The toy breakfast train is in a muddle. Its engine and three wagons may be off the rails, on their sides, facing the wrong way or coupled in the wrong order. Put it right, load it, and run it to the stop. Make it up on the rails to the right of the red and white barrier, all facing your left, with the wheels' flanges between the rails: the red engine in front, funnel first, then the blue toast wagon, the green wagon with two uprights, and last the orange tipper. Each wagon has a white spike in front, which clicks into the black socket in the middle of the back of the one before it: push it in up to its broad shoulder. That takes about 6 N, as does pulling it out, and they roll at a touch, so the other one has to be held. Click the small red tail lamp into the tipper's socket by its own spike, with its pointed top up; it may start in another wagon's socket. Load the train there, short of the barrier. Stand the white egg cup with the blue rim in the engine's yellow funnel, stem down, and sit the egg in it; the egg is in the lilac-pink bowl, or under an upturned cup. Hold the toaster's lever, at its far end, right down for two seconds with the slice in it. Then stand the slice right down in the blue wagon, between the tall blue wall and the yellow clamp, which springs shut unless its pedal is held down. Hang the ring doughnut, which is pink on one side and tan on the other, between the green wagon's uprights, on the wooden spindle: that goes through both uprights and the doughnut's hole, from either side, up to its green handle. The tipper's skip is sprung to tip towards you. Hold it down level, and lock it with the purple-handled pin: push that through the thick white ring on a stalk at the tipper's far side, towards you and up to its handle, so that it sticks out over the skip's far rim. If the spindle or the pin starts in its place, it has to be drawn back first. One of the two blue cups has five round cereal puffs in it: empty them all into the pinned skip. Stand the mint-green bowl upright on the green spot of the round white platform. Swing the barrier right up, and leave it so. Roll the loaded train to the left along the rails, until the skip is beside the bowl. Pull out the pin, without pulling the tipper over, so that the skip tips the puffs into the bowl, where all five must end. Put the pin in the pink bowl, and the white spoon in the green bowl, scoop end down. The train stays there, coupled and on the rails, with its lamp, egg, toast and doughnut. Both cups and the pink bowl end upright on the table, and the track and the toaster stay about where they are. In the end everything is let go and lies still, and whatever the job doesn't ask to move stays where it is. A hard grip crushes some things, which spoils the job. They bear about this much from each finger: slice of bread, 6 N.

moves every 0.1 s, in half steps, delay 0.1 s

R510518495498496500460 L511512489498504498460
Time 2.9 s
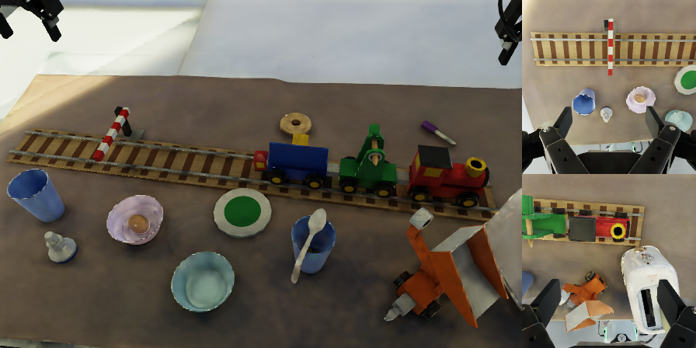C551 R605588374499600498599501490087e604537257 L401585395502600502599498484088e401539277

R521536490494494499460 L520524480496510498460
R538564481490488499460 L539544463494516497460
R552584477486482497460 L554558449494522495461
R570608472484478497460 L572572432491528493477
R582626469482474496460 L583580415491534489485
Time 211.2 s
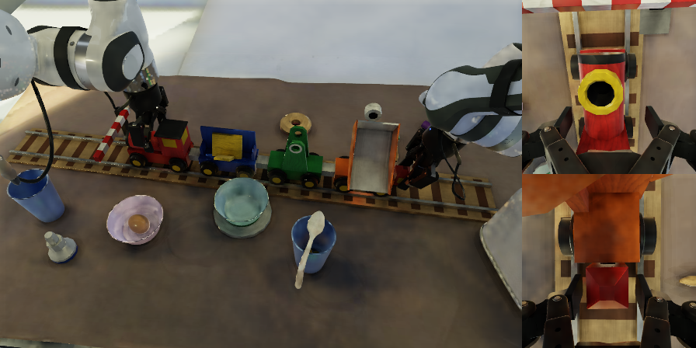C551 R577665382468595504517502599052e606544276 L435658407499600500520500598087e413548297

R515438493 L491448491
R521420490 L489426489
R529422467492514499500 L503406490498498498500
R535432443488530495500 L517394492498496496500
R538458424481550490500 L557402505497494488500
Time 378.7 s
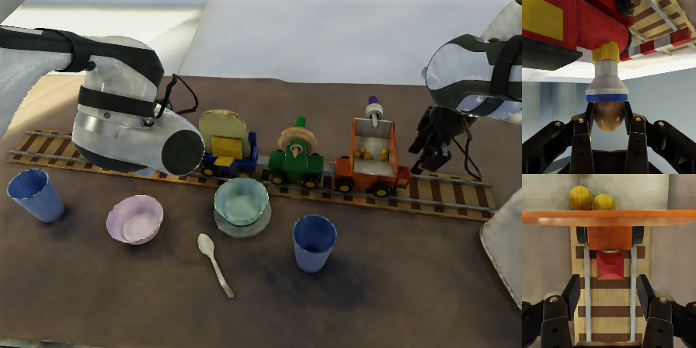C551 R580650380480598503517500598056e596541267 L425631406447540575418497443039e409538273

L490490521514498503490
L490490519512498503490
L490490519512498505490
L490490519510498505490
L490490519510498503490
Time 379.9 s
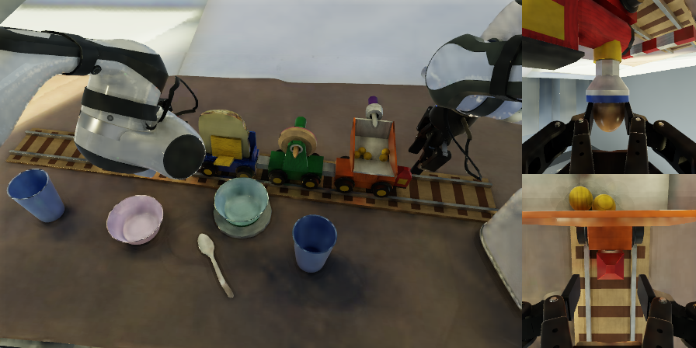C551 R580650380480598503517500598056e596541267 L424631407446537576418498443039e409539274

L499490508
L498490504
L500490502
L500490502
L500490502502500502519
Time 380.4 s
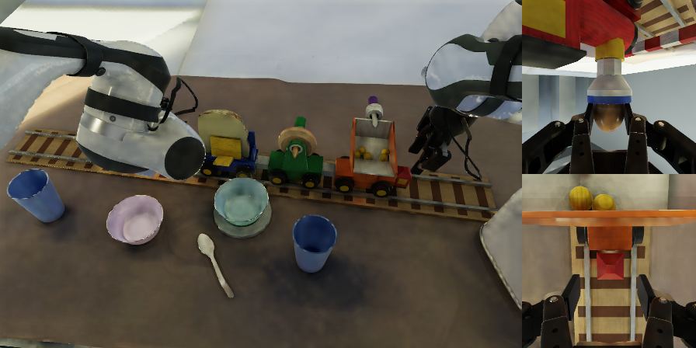C551 R580650380480598503517500598056e596541267 L424631408446536576418499443039e410539275

L500490502502500502519
L500490502502500502519
L500490502502500500513
L500488502
L500486502
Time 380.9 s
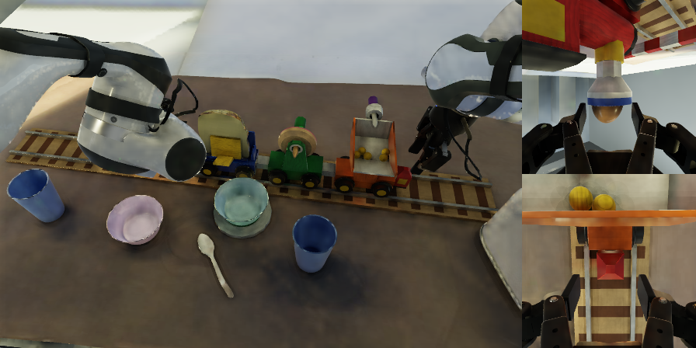C551 R580650380480598503517500598056e596541267 L424631408446536576418499443058e410539275

L500486502
L500486502
L500486502
L500488500
L498492498
L510486479
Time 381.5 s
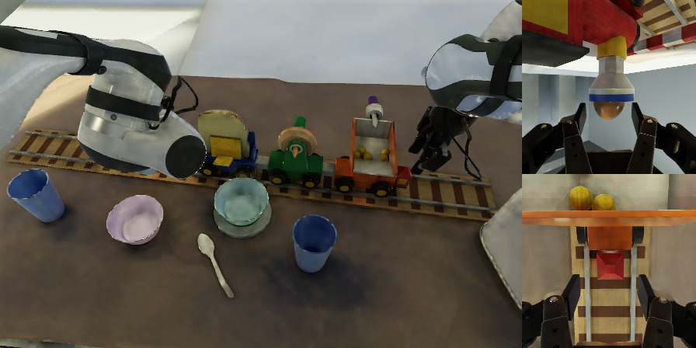C551 R580650380480598503517500598056e596541267 L424630409446535576418499443058e410539275

L523478462
L529466437499502494500
L527454413499502486500
L514454408496502482500
L494452404494506472500
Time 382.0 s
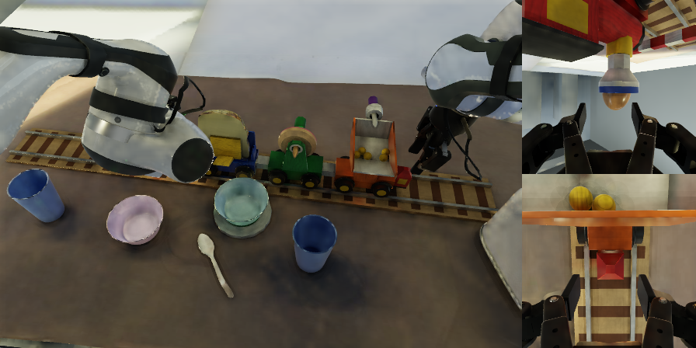C551 R580650380480598503517500598056e596541267 L429627405448536578417502444058e409538271

L480456403491508461500
L466456405488510453500
L458456405485510447500
L456454405485510445500
L460456405485510445500
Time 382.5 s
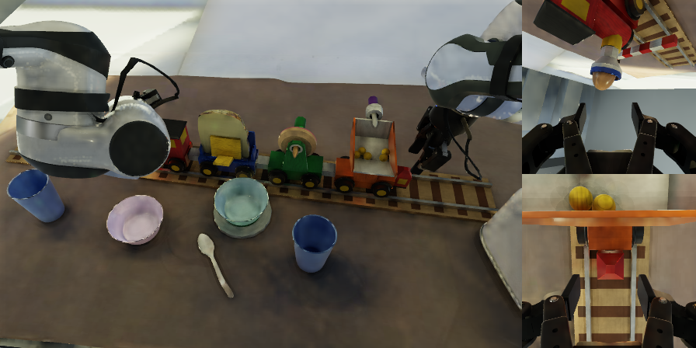C551 R580650380480598503517500598056e596541267 L426619394461550578418520446058e399537252

L466458407485510445500
L472460408485510445500
L475466416483510443500
L477472422483510443500
L476480432483510441500
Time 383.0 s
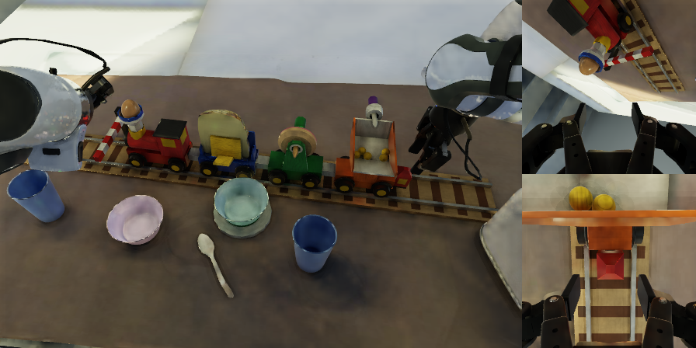C551 R580650380480598503517500598056e596541267 L416611383480566573427540444058e384543232

L475486440481512441500
L468494453479512442500
L465500461477510442500
L471510470475510444500
L476514482473510444500
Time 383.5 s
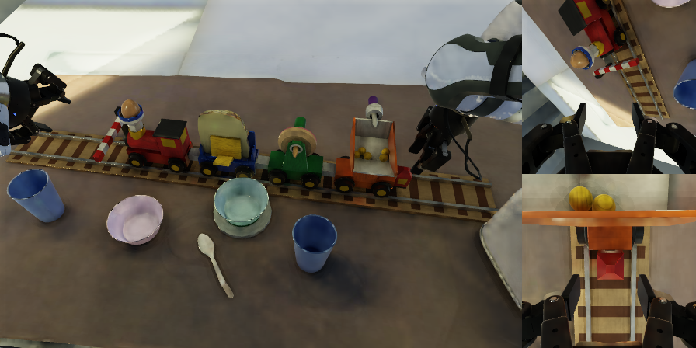C551 R580650380480598503517500598056e596541267 L404609377503577564443554438058e367552225

L490524495473510444500
L498530504471510444500
L509542515471510444500
L518548521469510446500
L520552526467510447500
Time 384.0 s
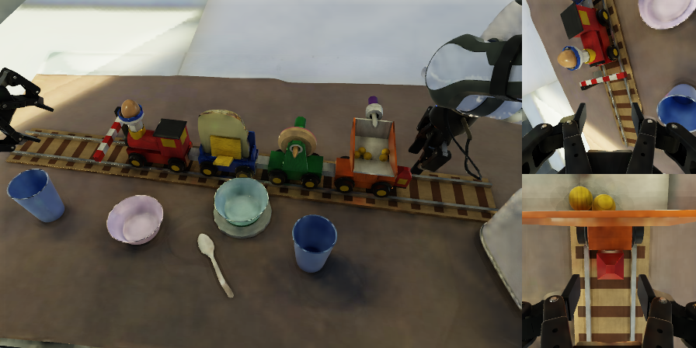C551 R580650380480598503517500598056e596541267 L396617378526583550461556427058e353558230

L521554530467508449500
L517556537466508451500
L515558539464506453500
L514558541462506455500
L512558543462506457500
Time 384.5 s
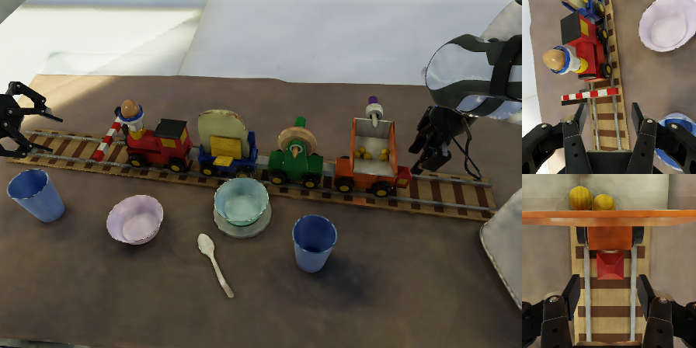C551 R580650380480598503517500598056e596541267 L395629383549581532476548415058e343563245

L512558545460506457500
L510556545460508459500
L510556547458508459500
L512556547458508459500
L514554547458508459500
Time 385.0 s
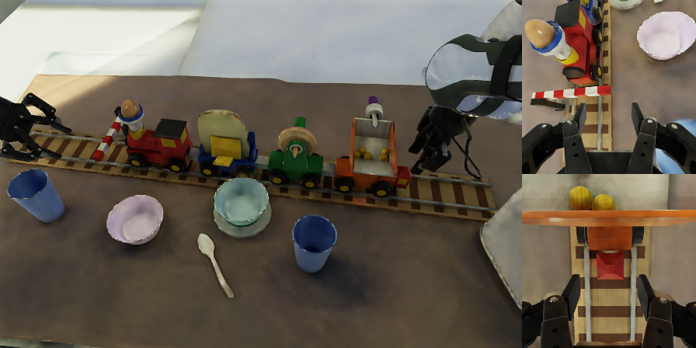C551 R580650380480598503517500598056e596541267 L392642389564576511484527405058e337568264

L518556549458506457500
L526562546458506457500
L534568543460504457500
L539552537473502462500
L549550528483502467500
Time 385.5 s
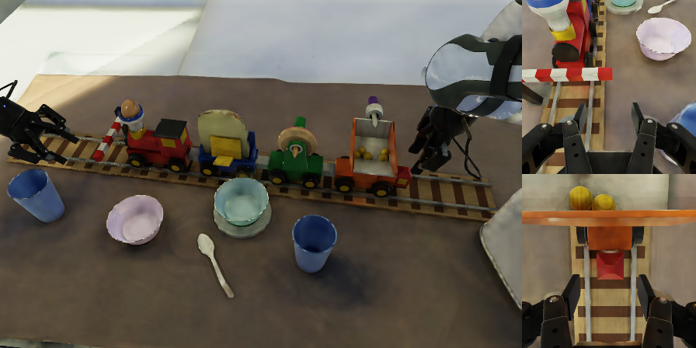C551 R580650380480598503517500598056e596541267 L389654394573568491484504401058e336576283

L552544518490500473500
L549540508494500478500
L545538506496500482500
L539528509499500486500
L541528511499500486500
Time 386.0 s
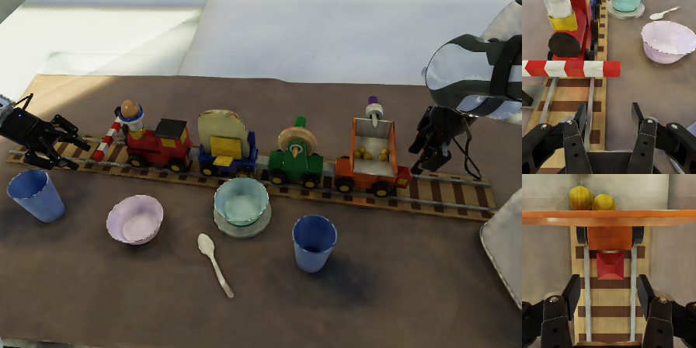C551 R580650380480598503517500598056e596541267 L392660395578562487484499401058e334584289

L543530510501500488500
L543534510501500488500
L545536510501500488500
L545538510501500488500
L543538510501500488500
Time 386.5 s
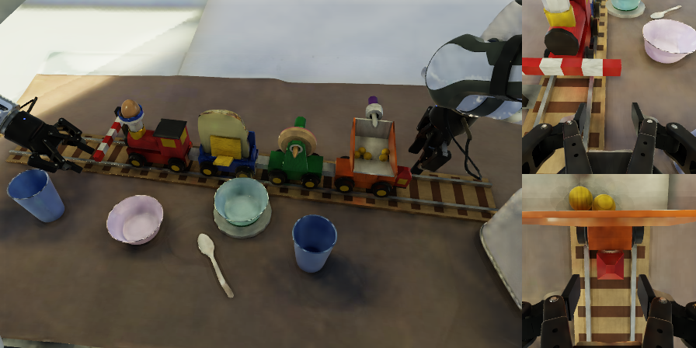C551 R580650380480598503517500598056e596541267 L394663395578561486484498401058e334585289

L541534511501500488500
L537528511503502488500
L535524511503502490500
L533522511503502490500
L531522511503500490500
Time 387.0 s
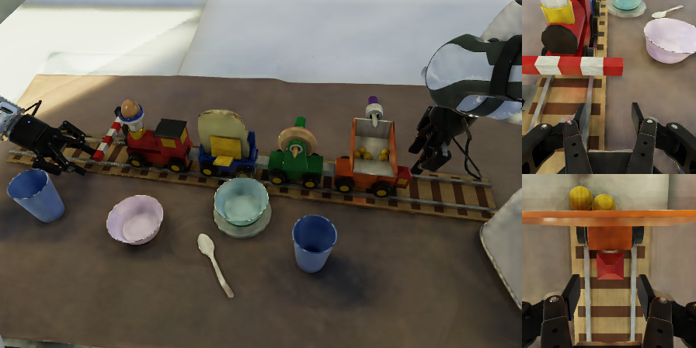C551 R580650380480598503517500598056e596541267 L395665395578561486484498401058e333586290

L531522511503500490500
L531522511503500490500
L531522509503502490500
L531522509503502490500
L529520508503502490500
L525518508503502492500
L521516506503502494500
L519514506503502494500
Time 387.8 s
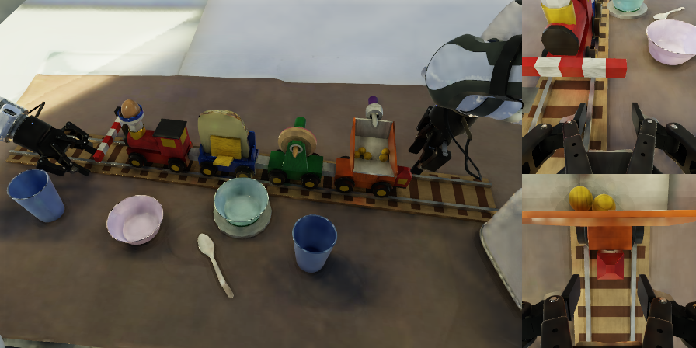C551 R580650380480598503517500598056e596541267 L397666395580559486485498401058e333588291

L519514506503502494500
L519514506503502494500
L519514506503502494500
L519514506503502494500
L516514505
L512510503
L506506501
hold
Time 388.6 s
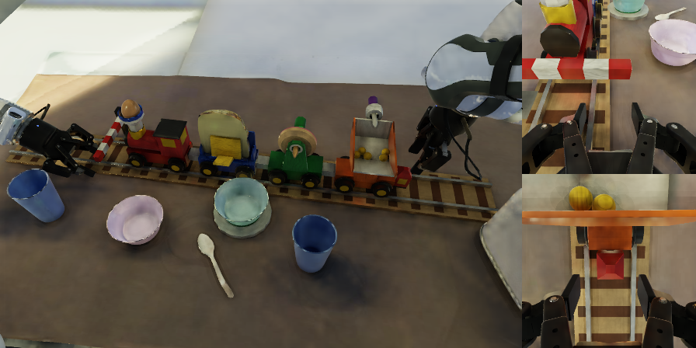C551 R580650380480598503517500598056e596541267 L399667396581557487484500401058e332590291

hold
L496498500
L496498500
L496498500
L496498500
L512498499500500502460
L528498496500500502460
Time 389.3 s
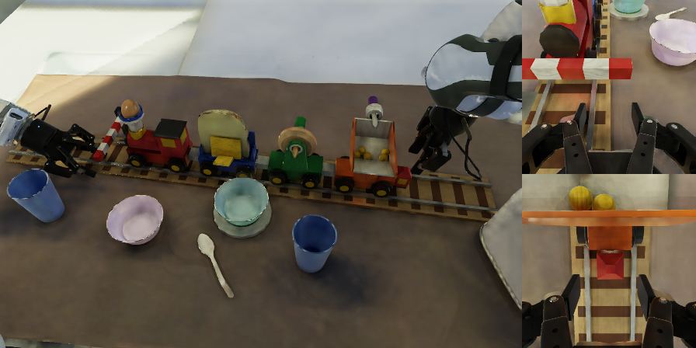C551 R580650380480598503517500598056e596541267 L400668396581557487484500401058e332591292

L543496492500500502460
L555494487498500502460
L545466482498500502475
L530440479496498502483
L514412481496498502494
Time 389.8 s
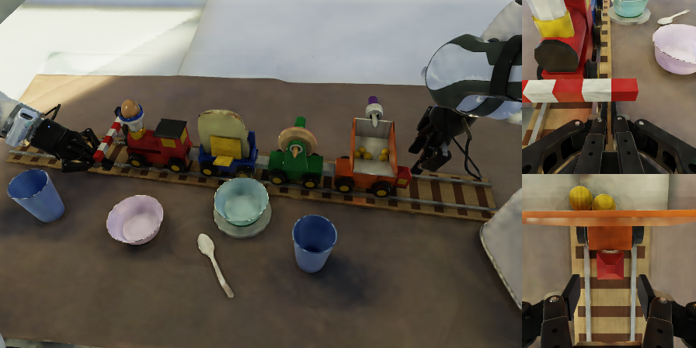C551 R580650380480598503517500598056e596541267 L407666396581556487483502402003e333590292

L500396478494496503500
L496390478494498505500
L498388480492498503500
L505388494490500503500
L508390505490500501500
